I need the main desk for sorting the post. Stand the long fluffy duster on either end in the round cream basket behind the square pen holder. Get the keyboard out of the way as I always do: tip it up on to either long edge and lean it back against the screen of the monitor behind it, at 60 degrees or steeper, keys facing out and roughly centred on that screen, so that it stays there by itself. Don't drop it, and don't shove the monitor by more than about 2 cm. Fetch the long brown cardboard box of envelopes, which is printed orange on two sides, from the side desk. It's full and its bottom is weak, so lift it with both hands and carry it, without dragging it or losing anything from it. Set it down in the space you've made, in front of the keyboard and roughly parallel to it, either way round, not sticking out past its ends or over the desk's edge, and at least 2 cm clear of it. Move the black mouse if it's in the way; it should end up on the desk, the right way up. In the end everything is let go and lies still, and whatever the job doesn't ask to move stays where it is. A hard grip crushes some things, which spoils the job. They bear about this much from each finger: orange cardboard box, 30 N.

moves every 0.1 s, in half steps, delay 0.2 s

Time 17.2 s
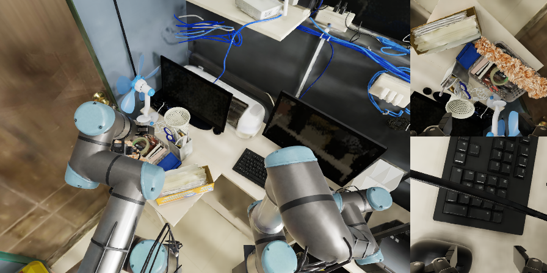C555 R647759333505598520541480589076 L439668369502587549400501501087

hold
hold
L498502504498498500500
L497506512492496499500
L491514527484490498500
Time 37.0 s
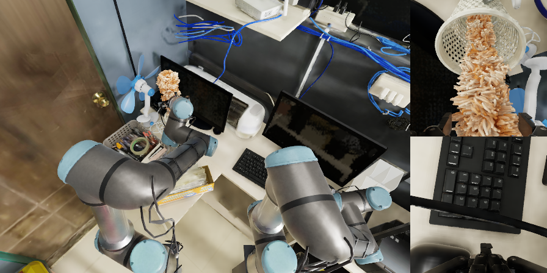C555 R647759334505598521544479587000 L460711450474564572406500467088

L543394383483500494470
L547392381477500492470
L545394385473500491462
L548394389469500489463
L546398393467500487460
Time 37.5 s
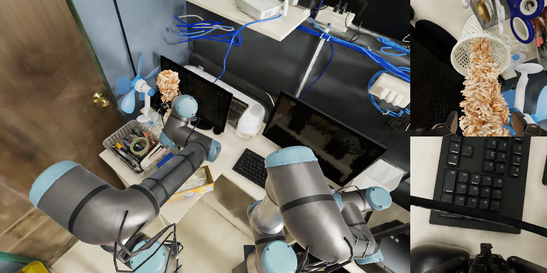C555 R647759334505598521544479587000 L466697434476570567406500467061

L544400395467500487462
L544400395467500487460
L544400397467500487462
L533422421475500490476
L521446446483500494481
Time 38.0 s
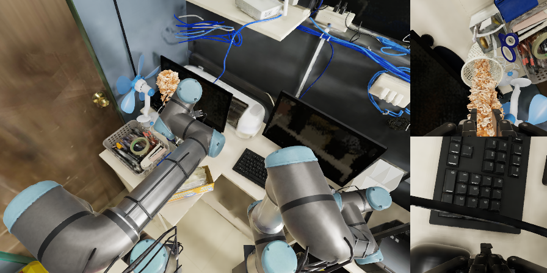C555 R647759334505598521544479587000 L473682418481582554406500467019

L511466467490500497500
L504482484
L503488492
L502492496
L502494498
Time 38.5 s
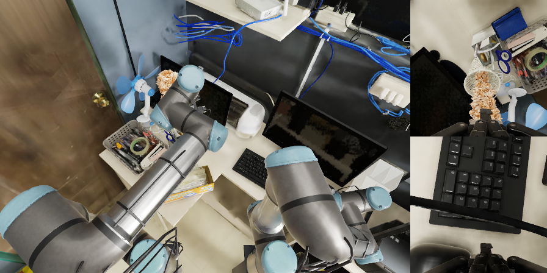C555 R647759334505598521544479587000 L476676412483586547406500467000

hold
hold
hold
hold
hold
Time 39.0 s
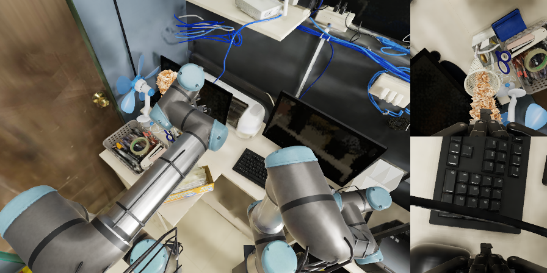C555 R647759334505598521544479587000 L476675411483587547406500467000

L513514505500498496500
L548550516497494488500
L599602527492486477500
L656666537485478465500
L640648531485482469500
L675694525480474462500
L702734513474468458500
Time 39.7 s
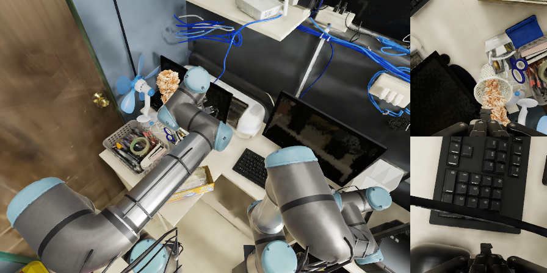C555 R647759334505598521544479587000 L489687415490589544408509461000

L665696506477474466500
L688734490470468461500
L635676487477476472500
L654708469471470469500
L658728451467466467500
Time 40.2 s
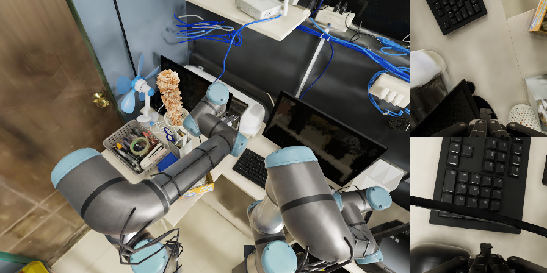C555 R647759334505598521544479587000 L515717417503595532418521447000

L626686456471472475500
L623692444469472475500
L605672442472474479500
L583644448476478482500
L556604460483484490500
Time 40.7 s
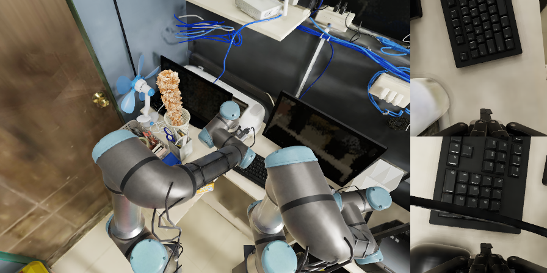C555 R647759334505598521544479587000 L536746411513597519430523432000

L534566473487490493500
L517536484494496497500
L507520491
L501512494
L500508496
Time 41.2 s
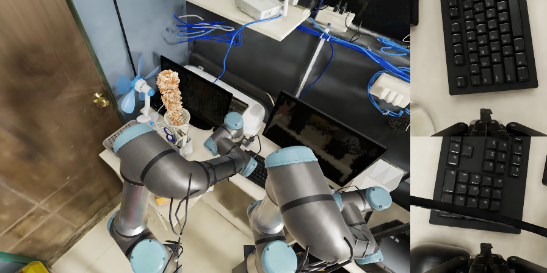C555 R647759334505598521544479587000 L543758406517598513436521426000

L500506498
hold
hold
hold
hold
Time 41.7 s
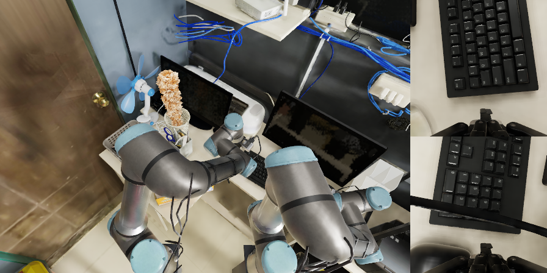C555 R647759334505598521544479587000 L543759406518598513436521426000

hold
R503508508 L505506508
R507516515 L511514513
R510522523502502498500 L518520520502500498500
R513526527 L522524524
R515526527504504498500 L522526524504500498500
R512522523 L518520520
R510520523 L518520518504498498500
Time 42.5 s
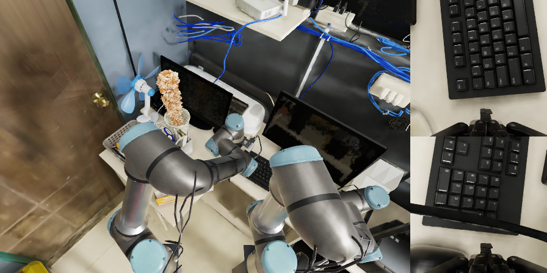C555 R648762337506598521544478587000 L545762408518597513436522426000

R510518521504502498500 L516518519
R510518519 L516518519
R510516519 L516516517504500498500
R508516517 L516516517
R508516517502502500500 L513514515
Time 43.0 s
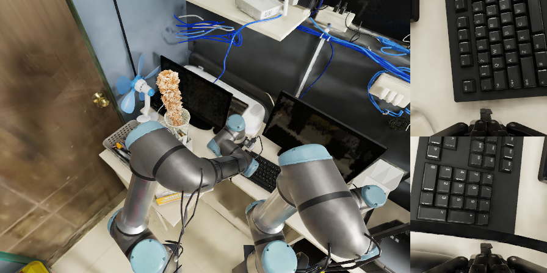C555 R650765339507597523545477586000 L547765410519597514437523426000

R507514515 L513512513
R507512513504502500500 L511510513
R507512513 L511510511502500498500
R505510512 L509508511
R505510512 L509508509
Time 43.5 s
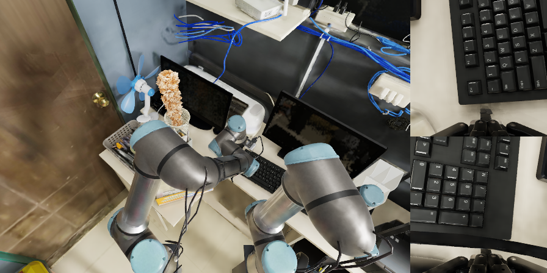C555 R651767342508597524546476585000 L549767412519597515436524427000

R505508510 L507508509
R503506508 L507506505
R501506506 L506506503
R497506506 L506504501
R497506506 L506504499
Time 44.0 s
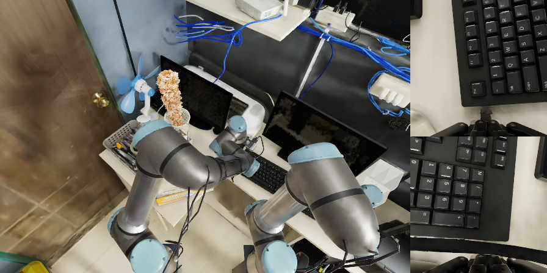C555 R651768343508597524546475585000 L550768413520597516437525427000

R494506505 L508504497
R492506505 L508504497
R494504503 L506504497
R494504505 L506502497
R494502505 L506502497
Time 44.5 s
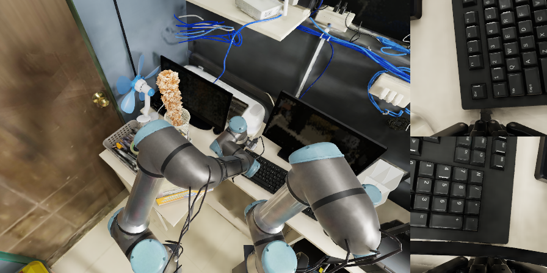C555 R651769344508597525546475585000 L551769413520597516437525427000

R492502505 L506500497
R492502505 L506500497
R492502505 L506500497
R494500503 L506500497
R494500503 L504500498
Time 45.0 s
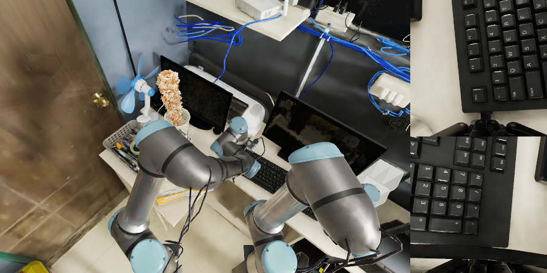C555 R650769344508597524546475585000 L552769412520597516437525427000

R494500503 L504500498
R494500503 L504500498
R494500503 L504500498
R494502503 L504500498
R494502503 L504500498
R494502503 L504500498
R494498503500500500500 L504496498
R494492501 L504492500
R494480499502502500500 L506480501502502500500
R492470497502504500500 L509468505502504500500
R494454497504506498500 L515450511504506498500
R496442496506508497500 L522434516508508495500
R500432498511508493500 L528424521511508491500
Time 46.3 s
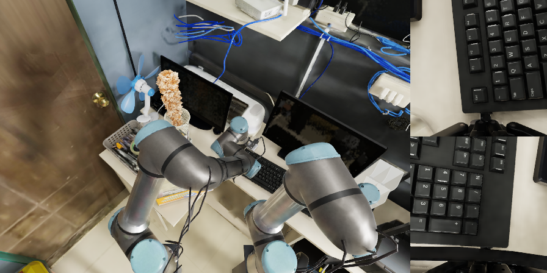C555 R650767344509597524547474585000 L552768413519597516436525427000

R502426500515508491500 L535418527517510486500
R508424503525508484500 L541416532524510480500
R513424507530508479500 L548414536530510475500
R519426512536508472500 L550418537535510471500
R522430516539508468500 L552424537539510468500
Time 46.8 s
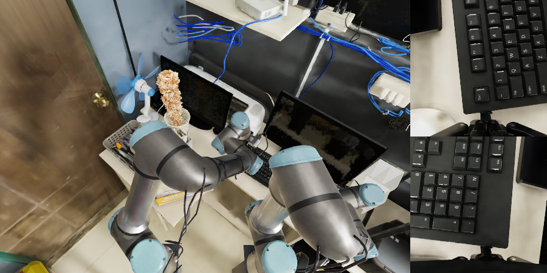C555 R651755343517593533549463579000 L557756417527593524435537433000

R524436518543508466500 L552430535543508466500
R526442518543506464500 L549436533543508464500
R524448518543506464500 L547442532543506464500
R524452518543504464500 L545450530543506464500
R522458518541504466500 L543458526541506464500
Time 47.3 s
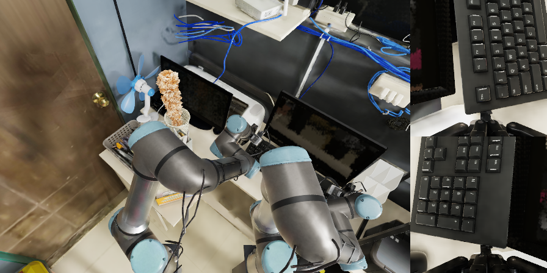C555 R655747345532581548544442568000 L563747423542581540440558445000

R522462518539502468500 L538462524539504466500
R515474515530502477500 L530474517528504475500
R511484513521500484500 L523482512518502482500
R505492510511500491500 L517492508511502491500
R503498510506500495500 L513498505506502495500
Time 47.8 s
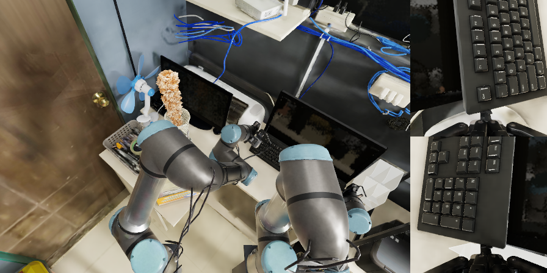C555 R658741348545564562534424555000 L568741427555565553450576459000

R503502508 L510500503
R503502508 L510500503
R503504508 L510500503
R503504510 L510500503
R501502508 L508500503
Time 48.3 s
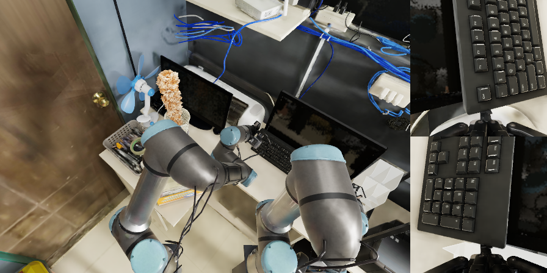C555 R659741348547562563533422553000 L569742428556563554451578461000

R501502506 L508498501
R499502506 L506498501
R498500504 L506498499
R498500504 L506498499
R496500504 L504498498
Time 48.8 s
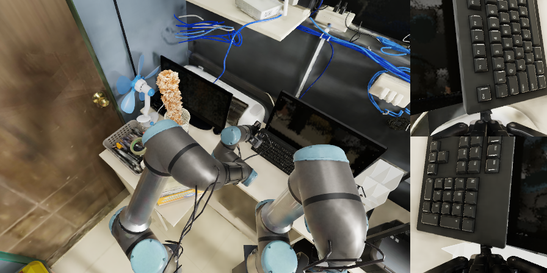C555 R660741349547562563533422553000 L570742428556562554451578461000

R496500504 L504498498
R496500504 L504498498
R496500504 L504498498
R498500504 L504498498
L504498498
R498500502 L504498498
L502498500
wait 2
R502500500 L500498502
R506500495 L496498504
R501492486489500511500 L488488497496500502500
R494482474476500522500 L477480490492500505500
R489472465465500531500 L470470485489500509500
R482466462457500536500 L464464477485500511500
R476460458454498541500 L462460476485500513500
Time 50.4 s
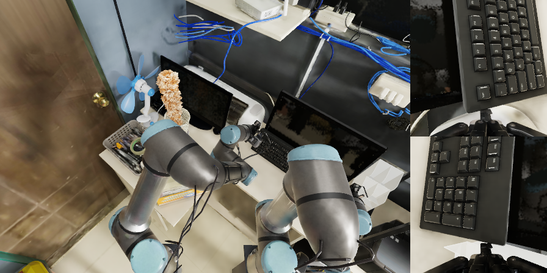C555 R660741347543568559537427557000 L569741428556564553450577460000

R474458456452498543500 L461460474483500514500
R479466466463498532500 L470468479487500511500
R484474477474498523500 L478476484493500507500
R489484487485500511500 L487484491
R493490495492500505500 L493490495
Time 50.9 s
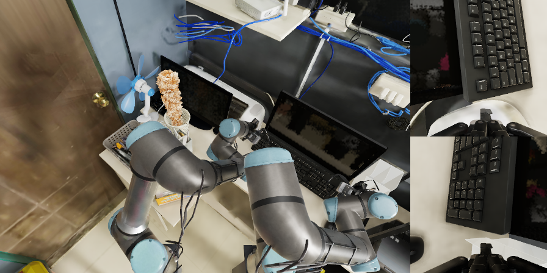C555 R657736341527586542549450571000 L564736424551572547445570454000

R498494498 L496494498
R500496498 L498496500
L498496500
hold
hold
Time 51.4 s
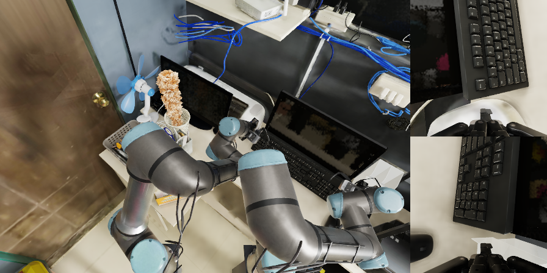C555 R656735341525588539550453573000 L563735424551572547445569454000

hold
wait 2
L477470486486492499500
L453440472472484501500
L432412458458476500500
L419392449450470501500
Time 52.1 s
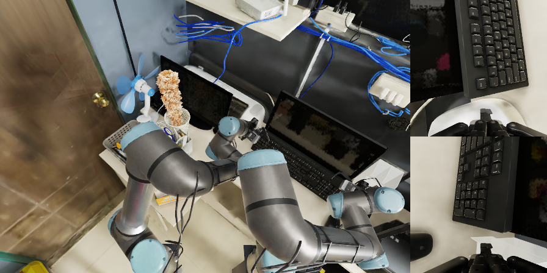C555 R657734341526588539550453573000 L561733423550573546445568451000

L412378444446468501500
L408374442444466501500
L406372441442466500500
L404370439442466500500
L404370439442466500500
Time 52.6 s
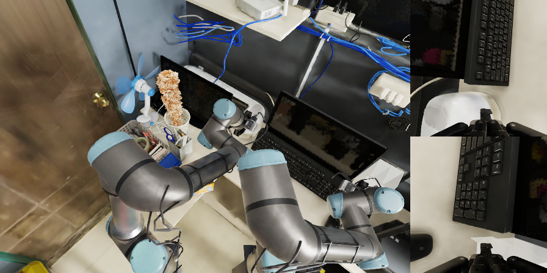C555 R657735341526588539550453573000 L549717416543584532455551427000

L404368439442466500500
L404368439442466500500
L404368439442466500500
L427398453456474500500
L451428467470484501500
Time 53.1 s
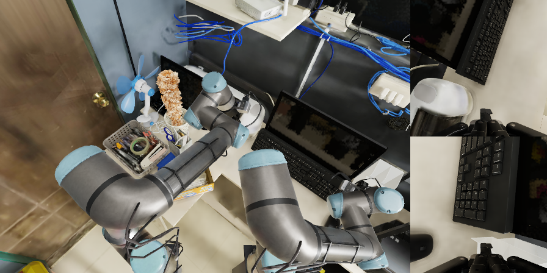C555 R656735341525588539550453573000 L534698407540591512469526408000

L472458481484490500500
L487478489492496501500
L495488494
L498494498
hold
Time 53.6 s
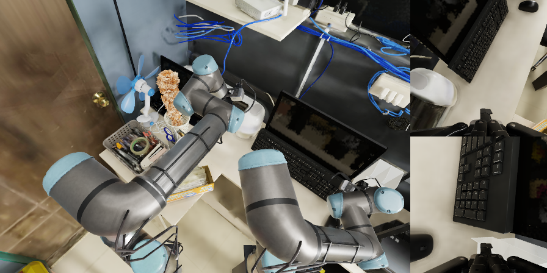C555 R656735341525588539550453573000 L528689403539592503476514404000

hold
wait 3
L486506501500498500500
L446520501498494500500
L383540499496488498500
L310564488492480499500
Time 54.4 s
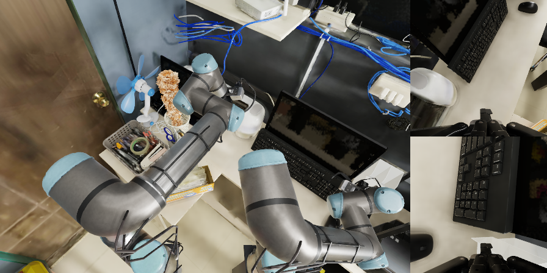C555 R656735341526588539550453573000 L527689403539592503477513404000

L244588468490474497500
L282574469492478497500
L249590442489472495500
L316568449494478497500
L279588417491472495500
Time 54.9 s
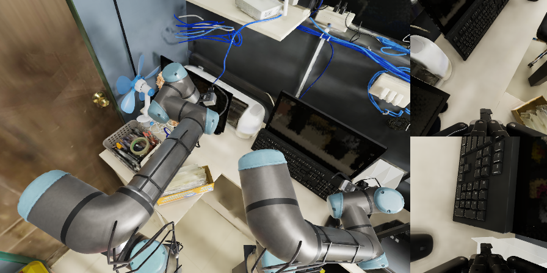C555 R656735341526588539550453573000 L497699400539592504487509401000

L253606379489466493500
L297590393491472493500
L284606358491468491500
L347580388493476493500
L340594357495472490500
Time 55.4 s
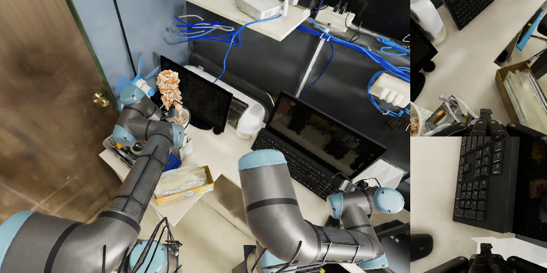C555 R656735341526588539550453573000 L464712387541591506503505400000

L345604330495468488500
L380586357495472490500
L388590342497470488500
L409588344497472488500
L426582352499474488500
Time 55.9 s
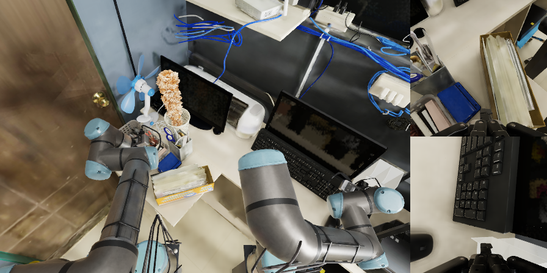C555 R656735341526588539550453573000 L441726365545589510518502402000

L446568379499478490500
L466546417499486494500
L483528449500492496500
L491516473
L497508486
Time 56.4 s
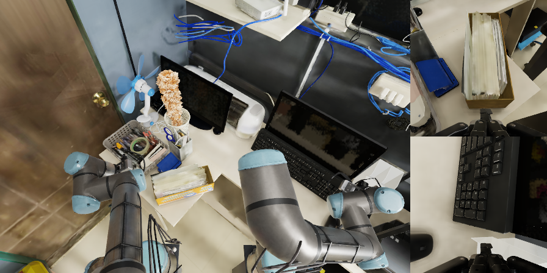C555 R656735341526588539550453573000 L432735348548587514529500404000

L499506492
L500504496
hold
hold
hold
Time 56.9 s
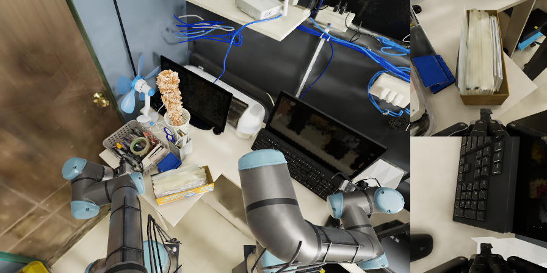C555 R656735341526588539550453573000 L432737346548586515529500404000

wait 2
R492500505498498502500
R469500513497494508500
R436502526493488515500
R397500536490480523500
R356498544485474532500
R321494543482468538500
R295490538478464542500
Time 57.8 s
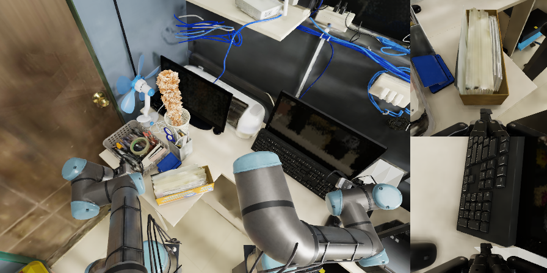C555 R648735344517591538549459577000 L432737346548586515529500404000

R279484525476460542500
R278480509474460541500
R291476496475462537500
R320476487477468532500
R362480485482476524500
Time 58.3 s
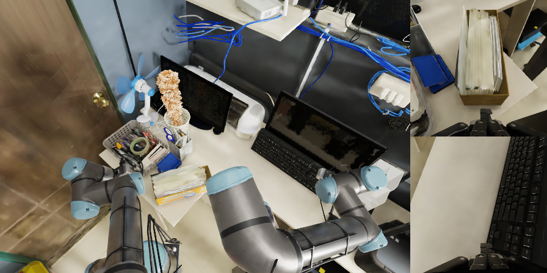C555 R617733349490596528540478589000 L432737346548586515529500404000

R410486486487484515500
R447490491493490509500
R473494495496494504500
R488496497
R494498499
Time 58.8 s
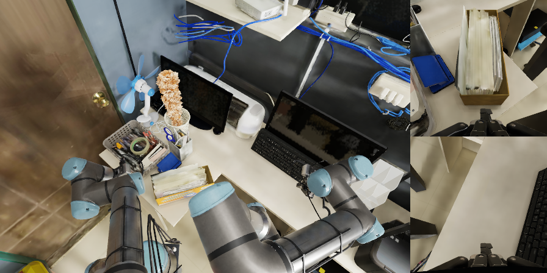C555 R600731347478596519532489594000 L432737346548586515529500404000

hold
hold
R495500507
R480500522500494502500
R454502545501486506500
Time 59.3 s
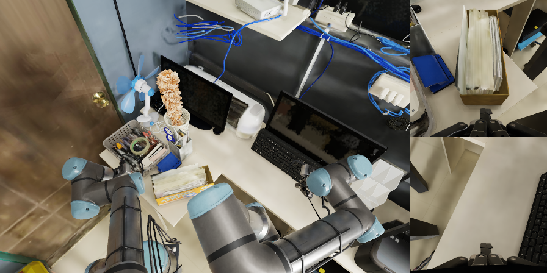C555 R599731347478596518531489594000 L432737346548586515529500404000

R422502572501476510500
R385504595501466514500
R346506611500458518500
R306510619498450522500
R272514614494446525500
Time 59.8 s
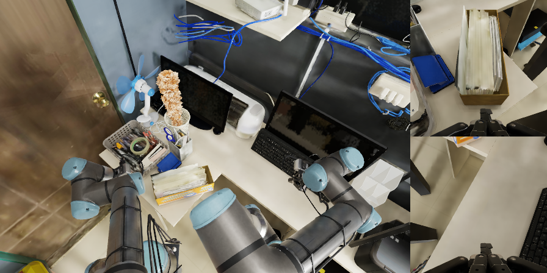C555 R589731356472595516521490597000 L432737346548586515529500404000

R315512584496458518500
R296516572492456519500
R282518555490456517500
R261522543488452517500
R251524526488452517500
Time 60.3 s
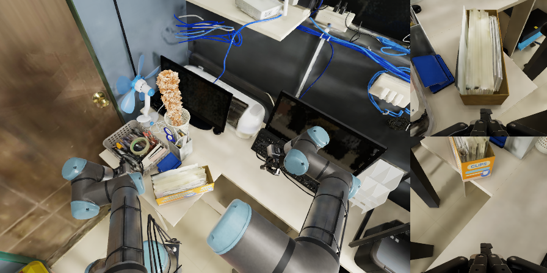C555 R559732370459591505497493600000 L432737346548586515529500404000

R264526508487456515500
R295524496487462513500
R344518491491472509500
R397512492492482505500
R441508494496490502500
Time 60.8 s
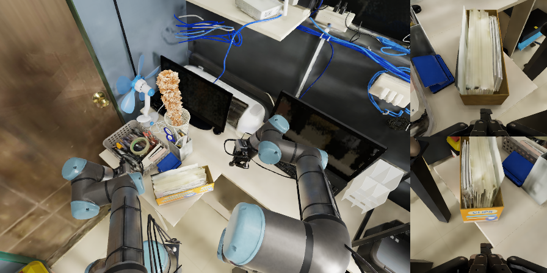C555 R525736373453587489474499597000 L432737346548586515529500404000

R470506497
R486504499
R494502501
R496502502
hold
